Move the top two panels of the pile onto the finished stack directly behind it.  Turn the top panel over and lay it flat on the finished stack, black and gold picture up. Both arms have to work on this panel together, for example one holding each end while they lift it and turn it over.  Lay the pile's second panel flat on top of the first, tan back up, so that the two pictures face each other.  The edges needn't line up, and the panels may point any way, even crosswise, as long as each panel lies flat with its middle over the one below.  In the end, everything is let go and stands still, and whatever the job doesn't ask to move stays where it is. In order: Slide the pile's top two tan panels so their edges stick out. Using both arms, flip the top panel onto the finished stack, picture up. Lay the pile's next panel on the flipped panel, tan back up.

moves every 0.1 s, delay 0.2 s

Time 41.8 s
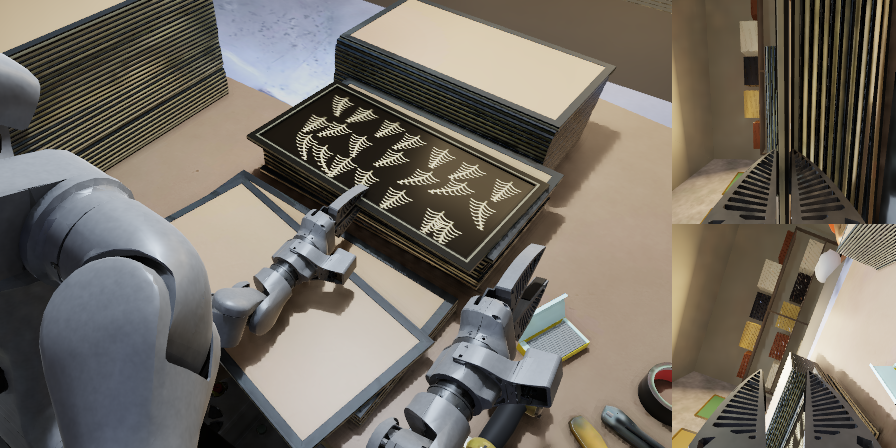C547 R572653375560500580527594479053e473622242 L515697460559494581504600504023e397660395

L499501500500499500519
L498502500500500500509
L497502501
L498502501
L498503500
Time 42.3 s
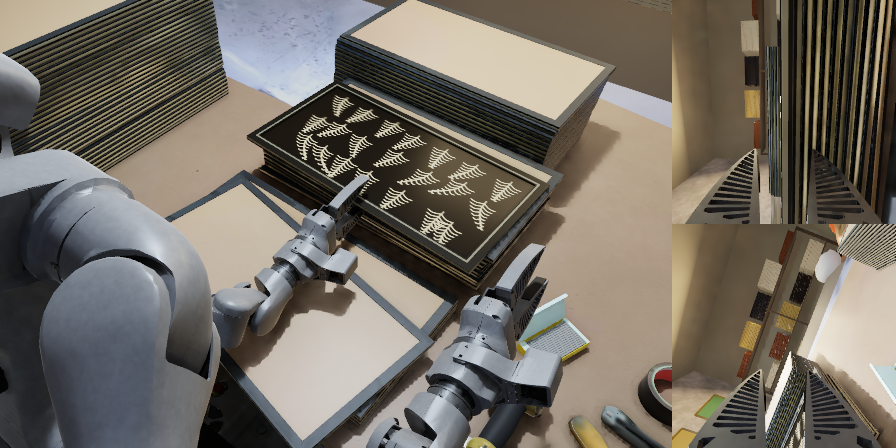C547 R572653375560500580527594479053e473622242 L515696460559494581504600504064e397660395

L498503500
L498505500498500502500
L498507500496500504500
L488504488498499503500
L478501476
L474505468
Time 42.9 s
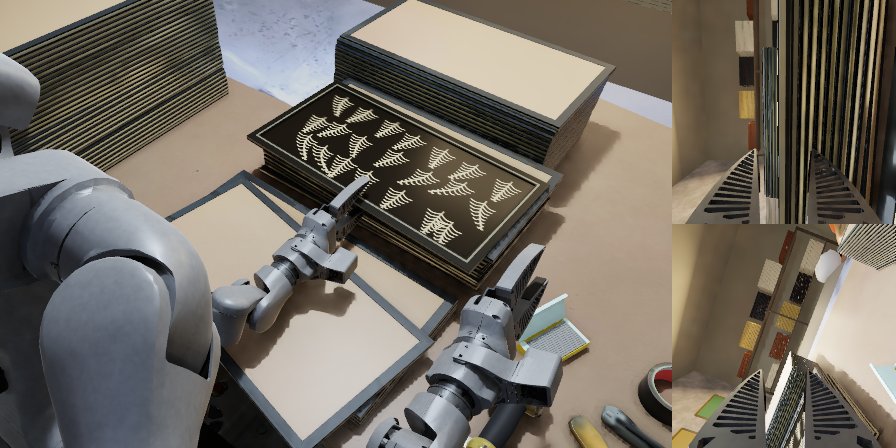C547 R572653375560500580527594479053e473622242 L515697459559498581502600501064e395661395

L473505469
L469503469492500495500
L465500469484500488500
L464500474477501484500e441502475
L466500478474503481500e435496479
